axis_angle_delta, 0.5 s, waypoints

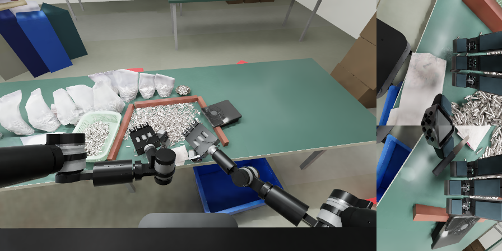R 524 -54 42, 17 -36 -92, -98 -1 -18, 10, tips -111 -72 125, -93 -90 114, -64 -102 117, -43 -122 111. L 523 154 48, -14 -20 -97, 37 90 -24, 29, tips -111 68 130, -100 102 128, -76 119 125, -53 139 120. Base. Camera 43 0 808, 63 0 -77, 0 -100 0

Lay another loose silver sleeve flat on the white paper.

right rotation: -0.47 -0.77 -0.43 0.1; gripper: 0.9; thumb: -0.1 0.0 0.0; index: 0.0 0.0 0.0; middle: 0.0 0.0 0.0; ring: 0.0 0.0 0.0
left position: -4.8 -4.7 -1.0; rotation: 0.01 0.01 -1.00 27.8; gripper: 2.9; thumb: 0.0 0.0 0.0; index: 0.0 0.0 0.0; middle: 0.0 0.0 0.0; ring: 0.0 0.0 0.0
base: 0.0 0.0 0.0
